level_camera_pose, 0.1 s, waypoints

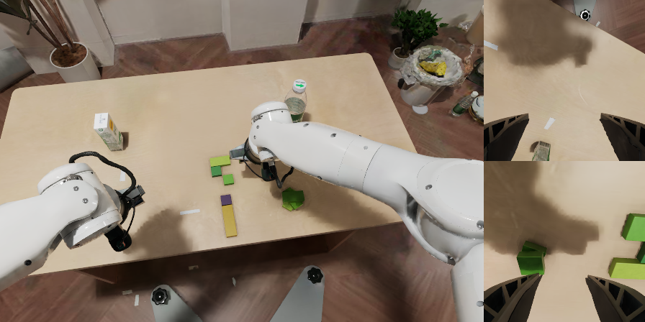R 38 715 411, -9 94 33, -97 -1 -23, 43. L -269 640 224, -20 94 28, -82 0 -57, 70. Camera 772, 1 88 48, 100 -1 0
R510679353491594533403499477043 L433660306480594528418500443070

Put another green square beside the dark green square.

R514679354492594533403500477045 L433660306481594528417500444070
